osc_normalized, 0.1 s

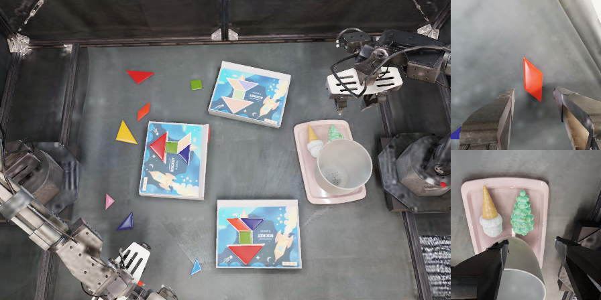R 127 -281 143, -2 -2 -100, 9 -100 2, 45. L -232 234 31, 1 2 -100, -84 54 0, 40. Camera -279 25 918, 37 -1 -93, -3 -100 0

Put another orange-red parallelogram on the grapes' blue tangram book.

[0.000, 0.000, 0.000, 0.000, 0.000, 0.000, -0.47, 0.001, 0.000, 0.003, 0.000, 0.000, 0.000, -0.31]
